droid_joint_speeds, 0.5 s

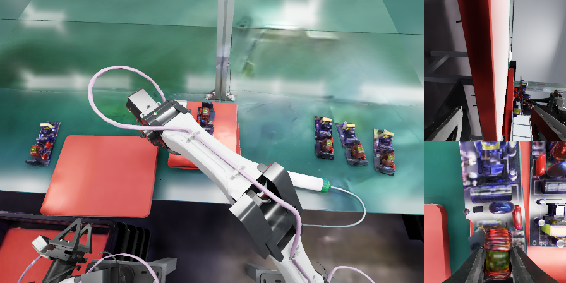R joints 48 132 119 -61 17 45, 382 119 118, 39 0 -92, 0 -100 -1, 22. L joints 104 137 40 -62 68 70, 123 380 25, 98 -12 -14, 14 -2 99, 56. Camera 91 0 696, 44 2 -90, 5 -100 0

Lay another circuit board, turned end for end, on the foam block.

[0.00, 0.02, -0.05, 0.06, 0.01, 0.05, 0.91, 0.00, 0.00, 0.00, 0.00, 0.00, 0.00, 0.38]
